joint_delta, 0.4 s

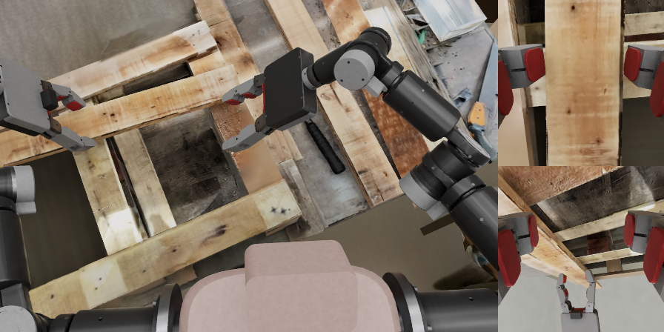R joints -18 113 -139 37 66 -72 -41, 472 81 208, 1 64 -77, -100 5 3, 106. L joints -165 -70 119 -33 -54 99 72, 510 454 157, 9 -33 -94, -97 -24 -1, 83. Camera 34 49 1213, 31 -1 -95, -5 -100 -1

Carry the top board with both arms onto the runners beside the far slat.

R503506509482502499478500 L499504511538499457473451
